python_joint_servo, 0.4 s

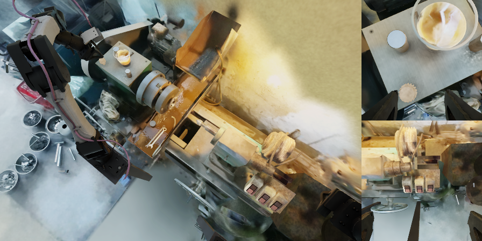R joints -14 75 92 -79 -6 -12, 276 -357 312, 47 0 -88, -1 -100 0, 90. L joints 55 125 102 -61 32 78, 324 626 108, 49 -22 -84, -41 -91 -1, 43. Camera 72 -23 819, 28 21 -94, 60 -80 0
right.servo_j([-0.240, 1.308, 1.599, -1.387, -0.109, -0.204])
right.gripper.move(0.090)
left.servo_j([0.966, 2.176, 1.782, -1.063, 0.555, 1.366])
left.gripper.move(0.043)

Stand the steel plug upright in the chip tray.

left.servo_j([0.925, 2.672, 2.523, -1.474, 0.620, 1.605])
